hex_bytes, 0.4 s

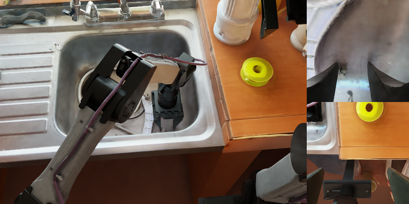R 249 436 410, -5 89 45, 100 1 8, 87. L 42 892 432, -1 100 -2, 100 1 7, 40. Camera 701, 0 87 50, 100 0 0

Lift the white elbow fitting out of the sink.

8008008008008008000007787927C98237FA7BB892
